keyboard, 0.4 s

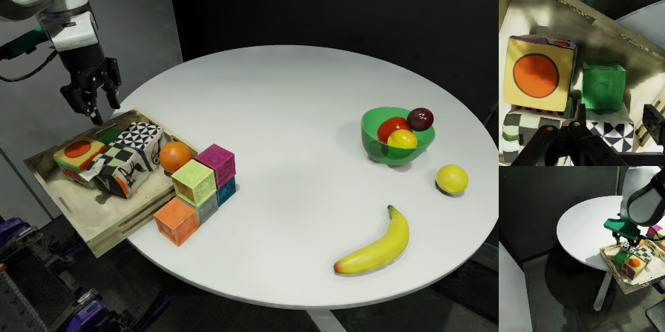R -316 370 565, 1 100 0, 29 0 96, 60. Camera 492, -2 69 73, 100 3 0

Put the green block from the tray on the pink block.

> a1 f6 w1 e1
